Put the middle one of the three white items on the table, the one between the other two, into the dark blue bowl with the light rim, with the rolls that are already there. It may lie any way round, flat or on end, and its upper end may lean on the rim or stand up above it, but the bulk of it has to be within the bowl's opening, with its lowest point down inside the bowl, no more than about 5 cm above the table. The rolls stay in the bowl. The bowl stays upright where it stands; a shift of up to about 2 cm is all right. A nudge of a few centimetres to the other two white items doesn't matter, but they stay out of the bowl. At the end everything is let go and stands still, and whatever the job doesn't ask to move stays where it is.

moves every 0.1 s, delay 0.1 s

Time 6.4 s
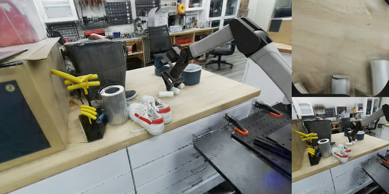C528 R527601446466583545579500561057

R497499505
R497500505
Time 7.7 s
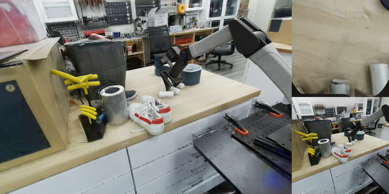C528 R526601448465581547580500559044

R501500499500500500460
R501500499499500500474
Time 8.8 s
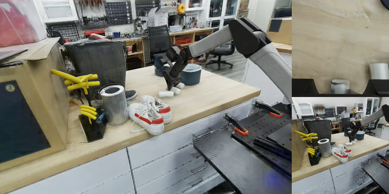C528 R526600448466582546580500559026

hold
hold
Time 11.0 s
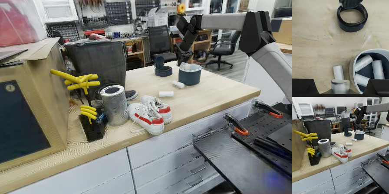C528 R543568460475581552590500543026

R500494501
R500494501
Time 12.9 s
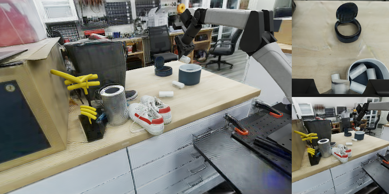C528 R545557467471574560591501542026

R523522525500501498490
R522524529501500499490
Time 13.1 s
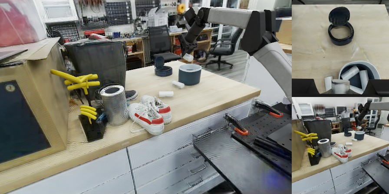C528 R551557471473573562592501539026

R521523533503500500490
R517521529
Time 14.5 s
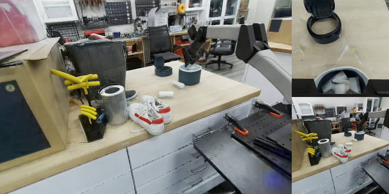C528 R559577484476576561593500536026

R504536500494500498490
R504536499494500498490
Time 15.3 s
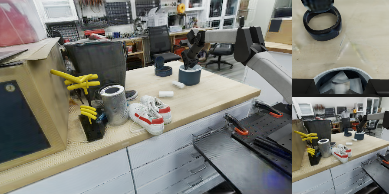C528 R559584484477577559593500536026

R505522497495500498490
R505521497496500498490
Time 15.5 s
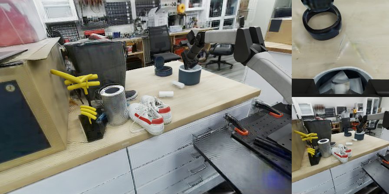C528 R559584484477577559593500536026

R504519497496500498490
R504517497496500498490
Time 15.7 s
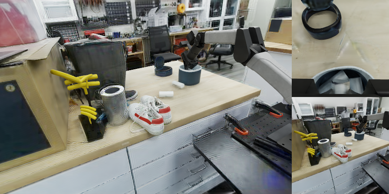C528 R559586484477578559593500536026

R503513498497500499490
R502507498
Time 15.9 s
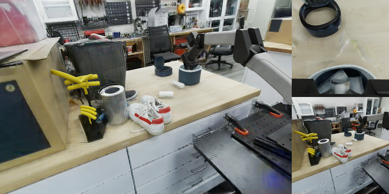C528 R560589484478579557593500536026

hold
R500495500
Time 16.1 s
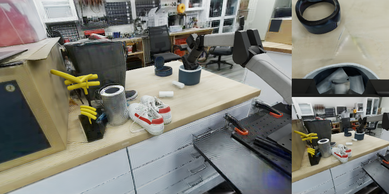C528 R561591483479580556594500535026

R499495499
R499495500
R499495500
R500495500
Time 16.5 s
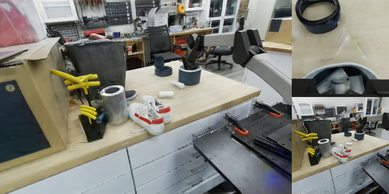C528 R561591483479580555593500536026

R499494501
R499494501
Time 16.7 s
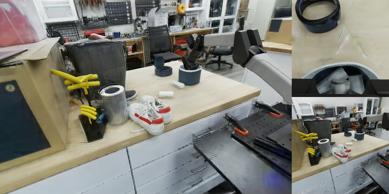C528 R561591483479581555593500536026

R499495501
R499495501
R499495501
R499495501
R499495501
R499495501
R499495501
R499495501
R499495501501500500521
R500496501501500500521
R499495501501500500520
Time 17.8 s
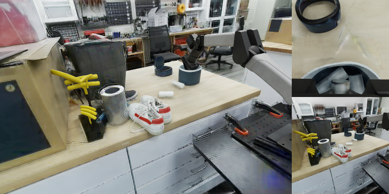C528 R561591483479581555593500536035

R499495501
R499496501
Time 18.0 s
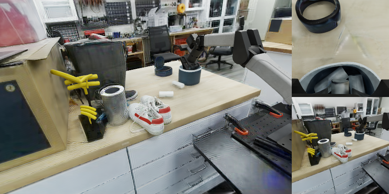C528 R561590483478580556593500536045

R500498501
hold
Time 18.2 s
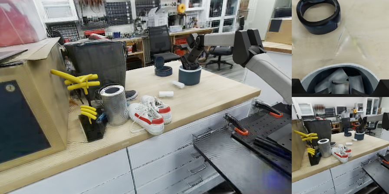C528 R560590483478580556593500536045

hold
R501502499
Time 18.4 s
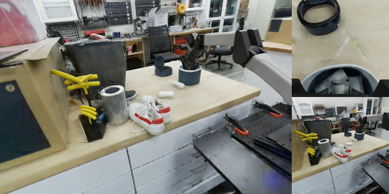C528 R560589484478580556593500536045

R501503498
R501503498
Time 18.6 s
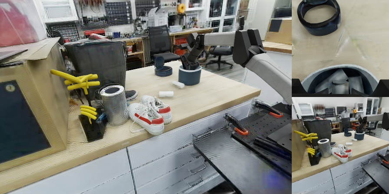C528 R560589484478579557593500536045

R500503498
R501503498
R500503499
R501503499
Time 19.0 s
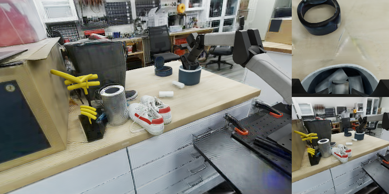C528 R560589484478580556593500536045

R500502499
R500502500
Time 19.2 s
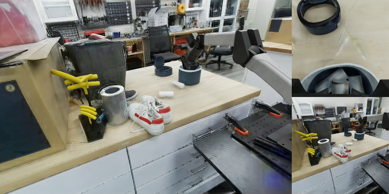C528 R560589483478580556593500536045

R500502500
R500502500
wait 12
R501481498502500501500
R502460495504500501500
R504441488504500502500
R507426482505500502500
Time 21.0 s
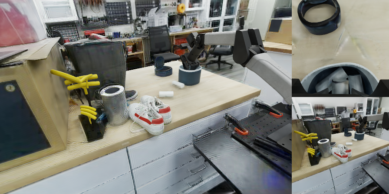C528 R561585482478580556593500536045

R511426470502500501500
R515436459498500499500
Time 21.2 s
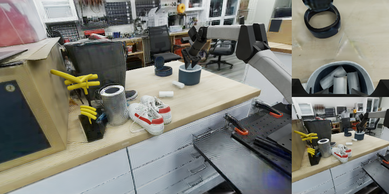C528 R562576481477578558593500536045

R515462458496500498500
R513486464495500498500
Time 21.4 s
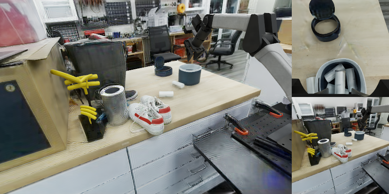C528 R564561474477577560593500536045

R510502472495500498500
R507505482497500499500
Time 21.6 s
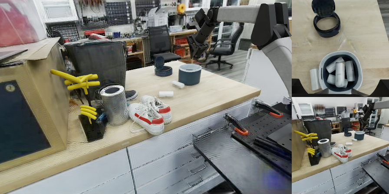C528 R566560469478579557593500536045

R504500489
R502492493
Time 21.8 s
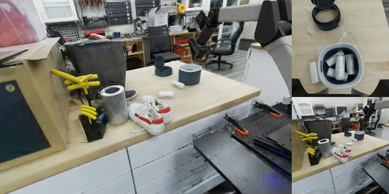C528 R568564465479582553593500536045

R501485495505500502500
R501483496505500502500
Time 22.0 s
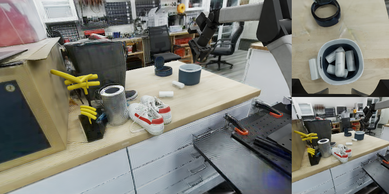C528 R568564464480583553593500536045

R502484496505500502500
R501488497504500502500
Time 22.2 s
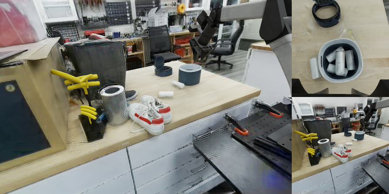C528 R569562462479581554593500536045

R501492498503500501500
R500494500
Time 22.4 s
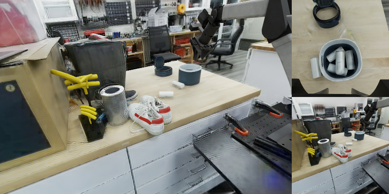C528 R569561462479581554593500536045

R499494501
R499494501
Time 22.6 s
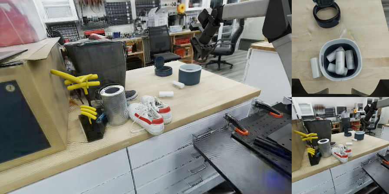C528 R569561462479581554593500536045

R500494501
R500494501
R500495501
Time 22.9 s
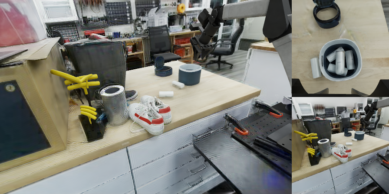C528 R569560462479581555593500536045

R499496501
hold
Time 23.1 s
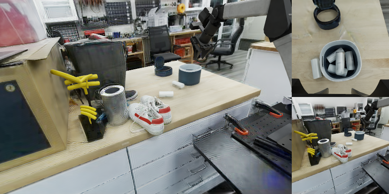C528 R569559462478580556593500536045

hold
R501503499
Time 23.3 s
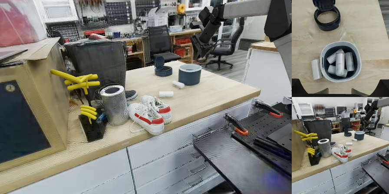C528 R569559462478579557593500536045

R501502499
R500502500
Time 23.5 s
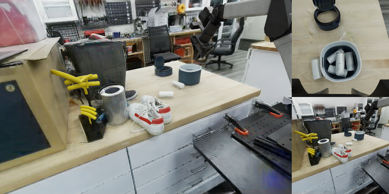C528 R569559462478580556593500536045

hold
hold
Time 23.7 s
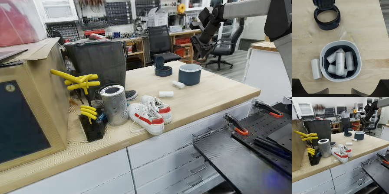C528 R569559462478580556593500536045

hold
hold
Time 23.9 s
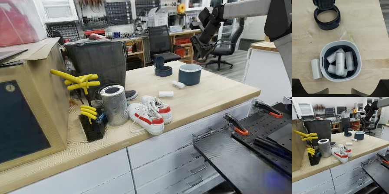C528 R569559462478580556593500536045

hold
hold
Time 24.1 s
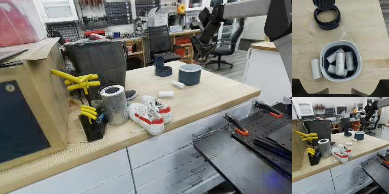C528 R569559462478580556593500536045

hold
hold
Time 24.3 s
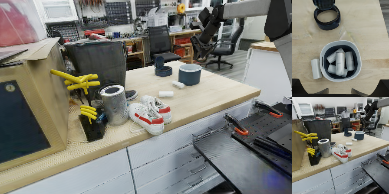C528 R569559462478580556593500536045

hold
hold
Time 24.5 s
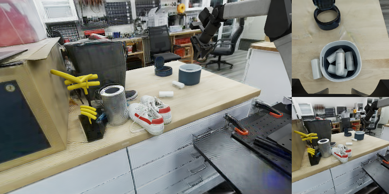C528 R569559462478580556593500536045

hold
hold
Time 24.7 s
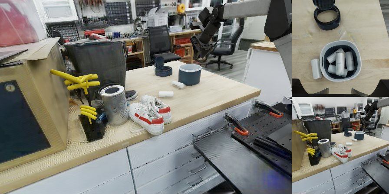C528 R569559462478580556593500536045

done
